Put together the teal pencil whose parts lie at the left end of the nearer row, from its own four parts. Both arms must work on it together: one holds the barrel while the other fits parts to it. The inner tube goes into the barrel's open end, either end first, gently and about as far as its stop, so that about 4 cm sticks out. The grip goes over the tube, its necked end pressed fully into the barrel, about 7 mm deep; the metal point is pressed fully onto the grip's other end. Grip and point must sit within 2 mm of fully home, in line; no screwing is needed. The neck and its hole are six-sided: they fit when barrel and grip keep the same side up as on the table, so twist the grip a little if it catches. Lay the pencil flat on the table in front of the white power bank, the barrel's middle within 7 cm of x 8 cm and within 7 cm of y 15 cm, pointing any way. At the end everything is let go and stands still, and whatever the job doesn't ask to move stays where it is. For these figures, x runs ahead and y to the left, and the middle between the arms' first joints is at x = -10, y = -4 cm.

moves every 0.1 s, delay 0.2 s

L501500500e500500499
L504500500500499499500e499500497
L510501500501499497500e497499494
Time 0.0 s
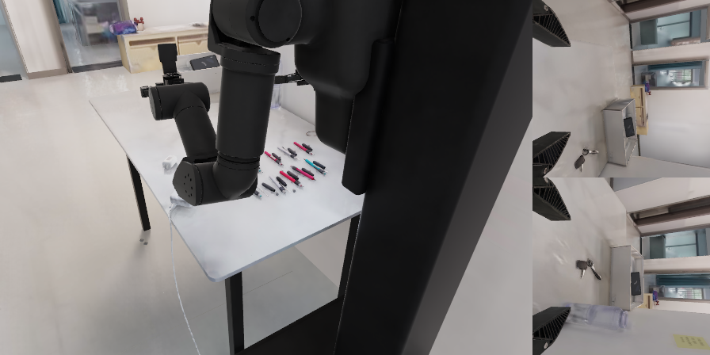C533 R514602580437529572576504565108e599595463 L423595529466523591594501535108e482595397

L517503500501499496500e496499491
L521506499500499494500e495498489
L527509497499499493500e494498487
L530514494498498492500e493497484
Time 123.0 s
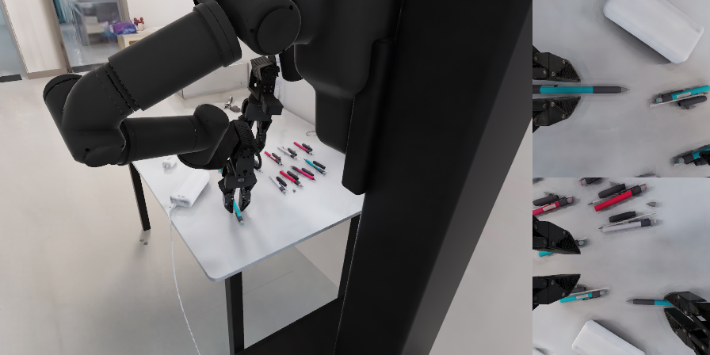C533 R488634495486599496406485469030e579549523 L482653450491596526595501531025e435558376

hold
hold
hold
L500493501
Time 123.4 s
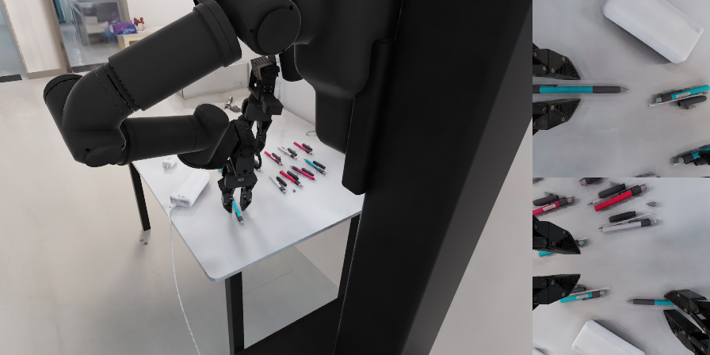C533 R488634495486599496406485469030e579549523 L482652450491596526595501531029e434558376

L499486500
L499477501
L499473501
L499471502
L499471501
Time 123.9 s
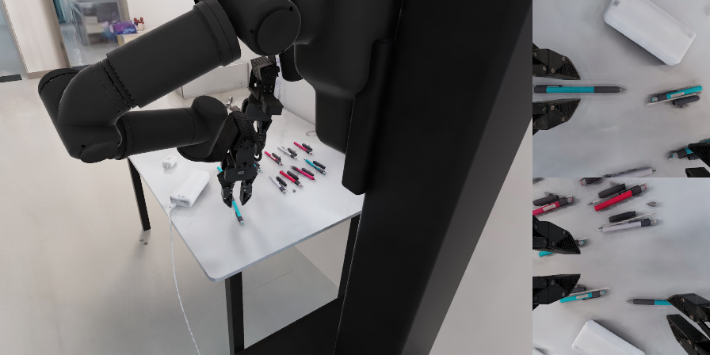C533 R488634495486599496406485469030e579549523 L482646450491596525595501531029e433556376

L499482501
L499494501
hold
hold
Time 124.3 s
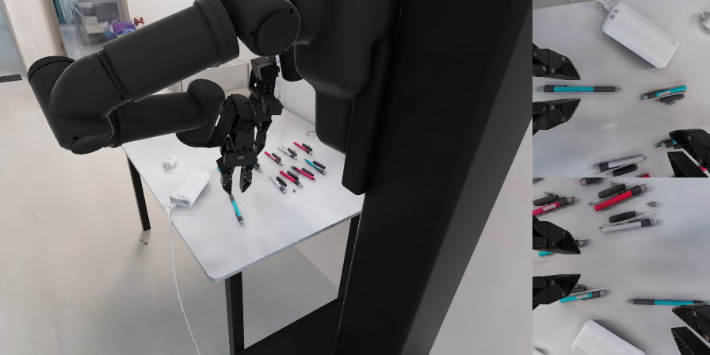C533 R488634495486599496406485469030e579549523 L482638451491596526595500531029e432552375

hold
hold
hold
hold
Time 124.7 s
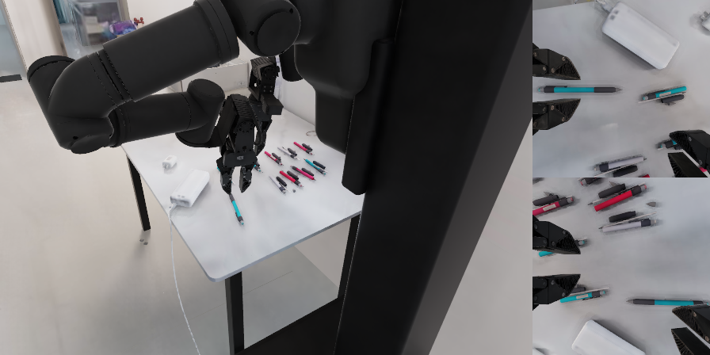C533 R488634495486599496406485469030e579549523 L482638450491596526595501531029e431552375

hold
hold
hold
hold
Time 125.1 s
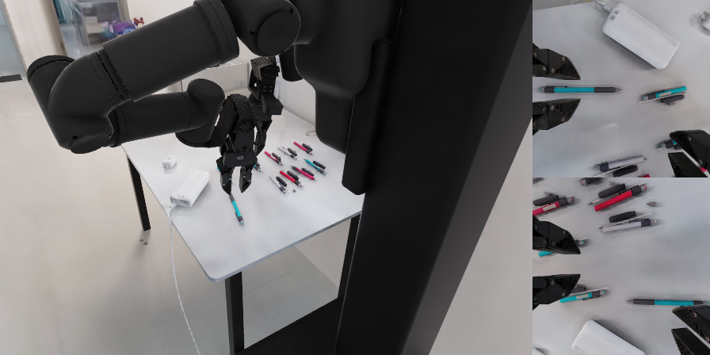C533 R488634495486599496406485469030e579549523 L482638450491596526595501531029e431552375

hold
hold
hold
